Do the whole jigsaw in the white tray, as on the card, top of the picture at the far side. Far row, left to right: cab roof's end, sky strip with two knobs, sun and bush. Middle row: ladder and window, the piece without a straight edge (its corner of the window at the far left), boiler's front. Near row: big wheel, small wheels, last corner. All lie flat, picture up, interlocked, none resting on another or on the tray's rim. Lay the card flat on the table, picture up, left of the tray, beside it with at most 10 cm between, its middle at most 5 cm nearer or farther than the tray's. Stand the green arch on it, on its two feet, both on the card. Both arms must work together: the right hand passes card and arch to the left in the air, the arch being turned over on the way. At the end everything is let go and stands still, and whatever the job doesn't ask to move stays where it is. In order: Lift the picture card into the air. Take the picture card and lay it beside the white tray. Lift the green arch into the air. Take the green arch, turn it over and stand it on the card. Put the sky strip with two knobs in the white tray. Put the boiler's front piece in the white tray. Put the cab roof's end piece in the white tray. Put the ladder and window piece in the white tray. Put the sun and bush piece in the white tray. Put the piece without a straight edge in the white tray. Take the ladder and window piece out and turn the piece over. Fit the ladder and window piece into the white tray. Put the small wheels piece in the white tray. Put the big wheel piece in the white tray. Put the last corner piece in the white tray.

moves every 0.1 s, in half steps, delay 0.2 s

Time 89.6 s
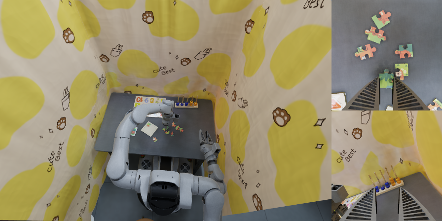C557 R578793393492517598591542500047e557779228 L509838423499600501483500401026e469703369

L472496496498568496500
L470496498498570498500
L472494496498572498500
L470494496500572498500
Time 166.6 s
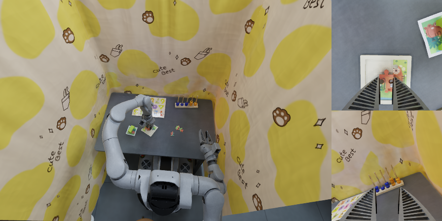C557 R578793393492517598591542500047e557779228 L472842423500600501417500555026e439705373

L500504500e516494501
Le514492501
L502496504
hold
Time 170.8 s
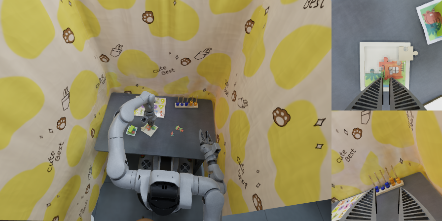C557 R578793393492517598591542500047e557779228 L476841429500600500417500555013e452706373

L500512498
L500514498
L498512498e516502499
L498508500e516498499
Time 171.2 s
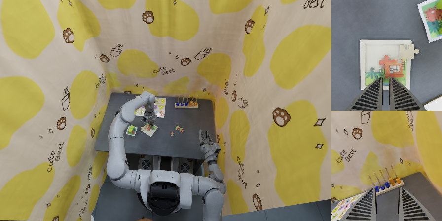C557 R578793393492517598591542500047e557779228 L476842429501600501417500555013e453707373

L504498502
hold
L500500498
L496500496
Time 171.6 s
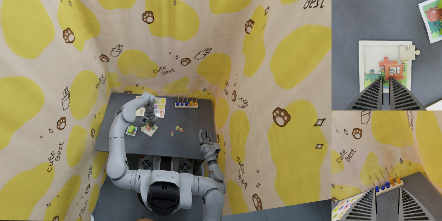C557 R578793393492517598591542500047e557779228 L476843429500600500417500556013e455707373

L496500496
L496500496
hold
L496500498e508492497
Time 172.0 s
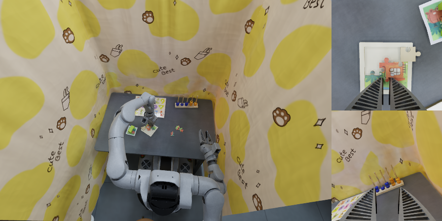C557 R578793393492517598591542500047e557779228 L476843428500600500417500556013e454706373

Le510492497
hold
L504496502
L504494502
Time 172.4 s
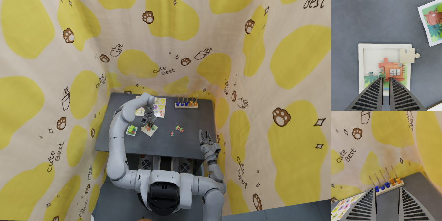C557 R578793393492517598591542500047e557779228 L475843428500600500417500555013e454705373

L500490500
L500486500
L500488500500502500523
L500492498500502500523
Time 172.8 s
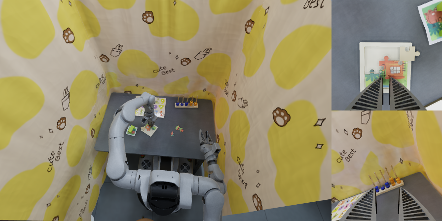C557 R578793393492517598591542500047e557779228 L476842428501600501417500555013e454705373

L493496492500500500512
L487498489
L487498483e486480497
L482498477e482478495
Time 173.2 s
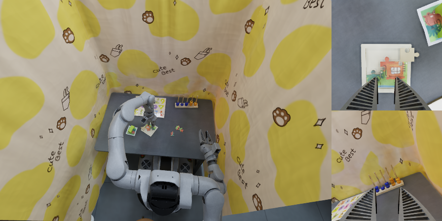C557 R578793393492517598591542500047e557779228 L475841428501600500417500556035e454703372

L487496483
L487496487
L492498495
L496500500
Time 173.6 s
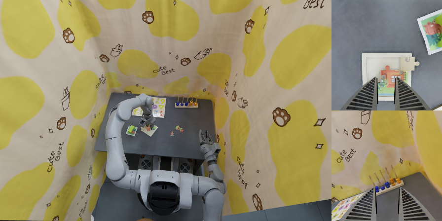C557 R578793393492517598591542500047e557779228 L473841423501600500417501556035e450699372

hold
hold
hold
hold
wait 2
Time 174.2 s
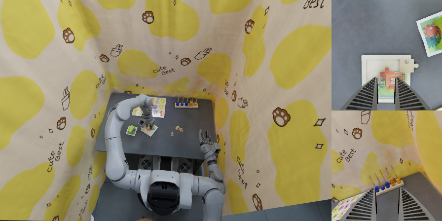C557 R578793393492517598591542500047e557779228 L472841423501600501417500556035e448698371

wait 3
L500498500
L498500500
L496500498
L496500498
L496500500500500500477
L496500500500500500477
L496500500500500502492
hold
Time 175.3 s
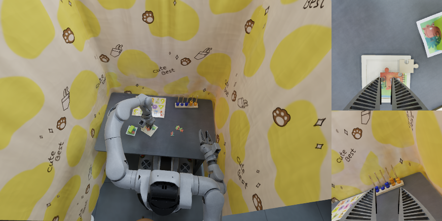C557 R578793393492517598591542500047e557779228 L472841422501600500417501556015e448698371

hold
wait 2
L500502500
L500504498
L500508496
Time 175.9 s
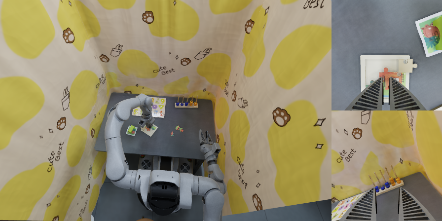C557 R578793393492517598591542500047e557779228 L472840423501600501417500556012e448698371

L500510496
L500512498
L500512500
L500510502
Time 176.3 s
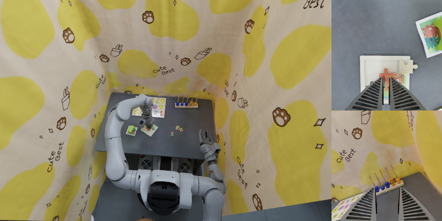C557 R578793393492517598591542500047e557779228 L471841423500600501417500556012e449699371

L502508504
L502504504500502500500
L502504502
L498504500500504500500
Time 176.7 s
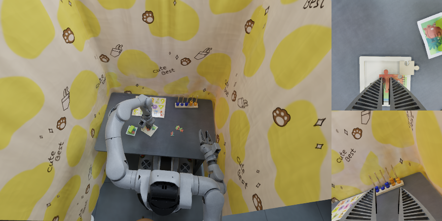C557 R578793393492517598591542500047e557779228 L471843422500600500417500555012e449700372

L498502500500506500500
hold
L500502500500504500500
hold
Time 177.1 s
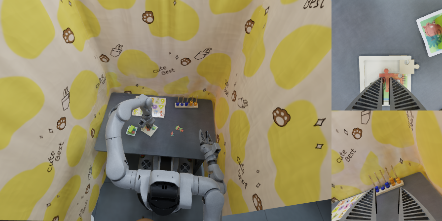C557 R578793393492517598591542500047e557779228 L472843423501600500418501557012e449700372

hold
L498502500
hold
hold
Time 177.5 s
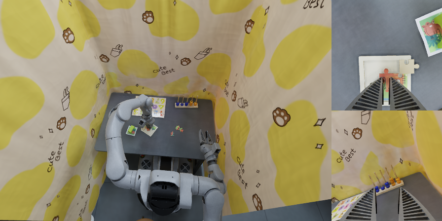C557 R578793393492517598591542500047e557779228 L472843423501600500419500558012e449700372

L500502498
hold
hold
hold
L502500500
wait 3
L502502500
L500502500
hold
L500500500
L500498500
L500494500
L500490500
L500488500
L500488500
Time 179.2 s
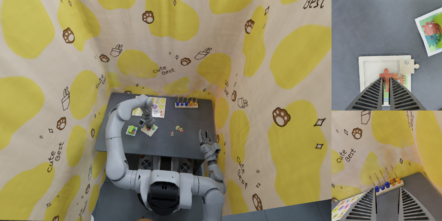C557 R578793393492517598591542500047e557779228 L472843423501600500419500559012e449700372

L500492500500500500521
L500494502500500500521
L500496502500498500511
L502496502
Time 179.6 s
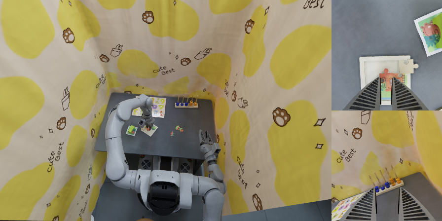C557 R578793393492517598591542500047e557779228 L472842422500600500419500559022e449699372

L502496500
hold
hold
hold
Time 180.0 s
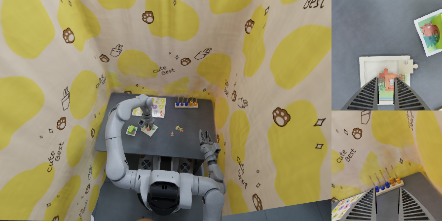C557 R578793393492517598591542500047e557779228 L471842423500600500419500559032e449699372

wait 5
L500498500
L500496500
L498496496500500500482
L496496494500500500482
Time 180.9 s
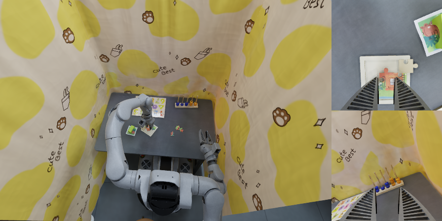C557 R578793393492517598591542500047e557779228 L472841423500600500419500558032e449699371

L487498481500498498493
L478500470500494498500
L480500475502494500500
L489498487
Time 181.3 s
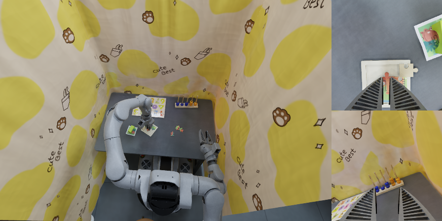C557 R578793393492517598591542500047e557779228 L470841419500600500418501558013e446697371

L496502496
L498506502
L500512502
L500516500
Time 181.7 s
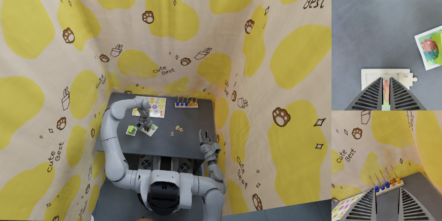C557 R578793393492517598591542500047e557779228 L467841416500600500417500556013e442695370

L498516502
L498514502
L498512502
L498510502
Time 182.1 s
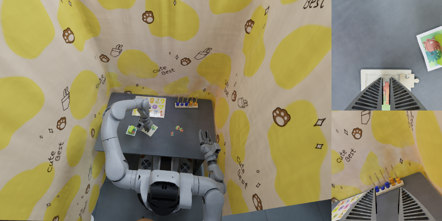C557 R578793393492517598591542500047e557779228 L468842416501600500417500556013e442696370

L498506504
L498504506
L499504508
L500504506
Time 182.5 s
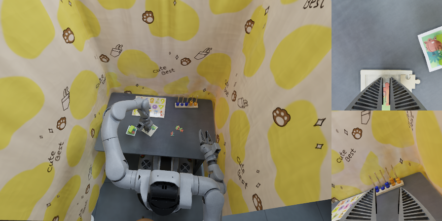C557 R578793393492517598591542500047e557779228 L468843416501600500417500556013e442697371

L502502504
hold
hold
hold
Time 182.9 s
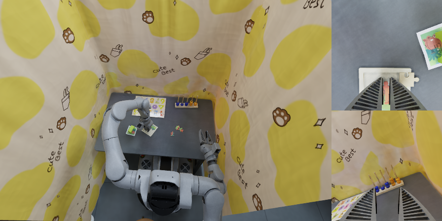C557 R578793393492517598591542500047e557779228 L468844418500600501417500556013e443697371

L500498498
L498494500
L498488498
L498484500
L498484500500498500522
L498486500500498500522
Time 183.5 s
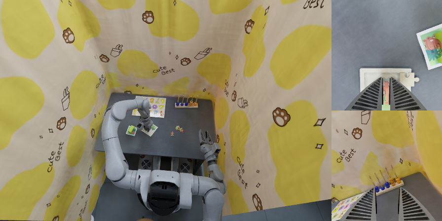C557 R578793393492517598591542500047e557779228 L468843417500600500417500556013e443696371

L504492504500500498512
L509496511
L512498521
L516502523
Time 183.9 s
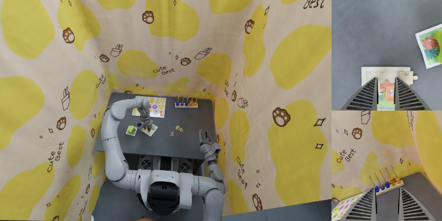C557 R578793393492517598591542500047e557779228 L468841418501600500417501556035e443696370

L513502519
L511502513
L504502506
hold
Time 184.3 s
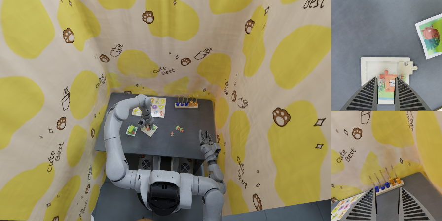C557 R578793393492517598591542500047e557779228 L471840422501600501417501556035e447698371

hold
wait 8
L500500502
hold
L500500500500500500477
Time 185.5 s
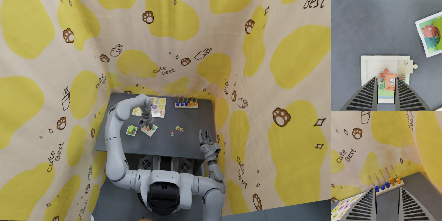C557 R578793393492517598591542500047e557779228 L471841423501600501417501556035e448698371

L500500500500500500477
L500500500500500500492
hold
hold
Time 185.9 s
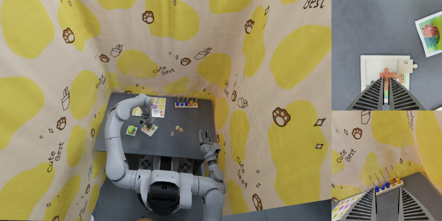C557 R578793393492517598591542500047e557779228 L471841423501600501417501556009e448698371

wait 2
L500502500
hold
L500506500
L500508502
L500510502
L502510502
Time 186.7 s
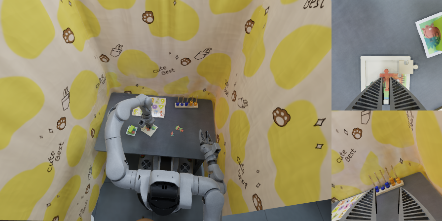C557 R578793393492517598591542500047e557779228 L471841422501600500417501556011e448699371

L502508504
L502506504
L502504504
L502502504
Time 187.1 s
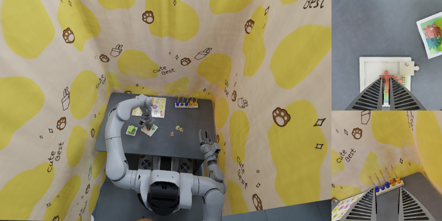C557 R578793393492517598591542500047e557779228 L471843422501600500417501556011e449700372

L502502504
hold
hold
hold
L500502500
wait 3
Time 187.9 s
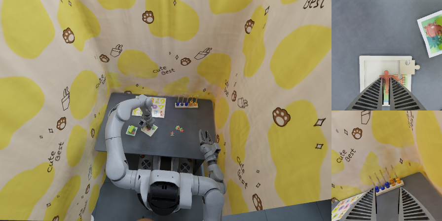C557 R578793393492517598591542500047e557779228 L472843423501600500417501556011e449700372

hold
hold
L500500500
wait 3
L498502500
L498500500
L498500498
L498502498
hold
hold
L498500498
L498498498
L498494498
L498490498
L498490498
L498490500
L498492498500500500521
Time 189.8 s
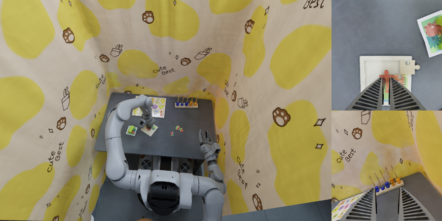C557 R578793393492517598591542500047e557779228 L472843423501600501417501556011e448700372

L498494498498500500521
L500496500498498500511
hold
L500498496
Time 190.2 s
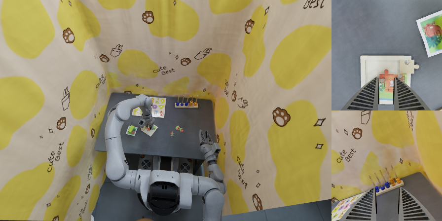C557 R578793393492517598591542500047e557779228 L472842423501600501417501556031e448699372

L502498496
hold
hold
hold
